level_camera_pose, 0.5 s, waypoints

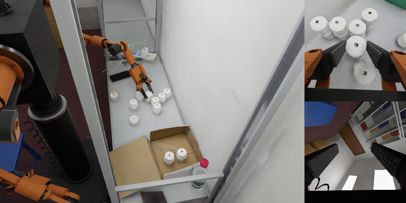R -618 928 426, -96 5 27, -26 -51 -82, 73. L -9 941 959, 44 82 -37, -64 -1 -77, 46. Camera 1008, 1 72 69, 100 -1 0
R345732356404505527474449418073 L498735490544582463436499423046

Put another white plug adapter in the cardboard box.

R345732357404505527474449418073 L503716475544581462436499423030
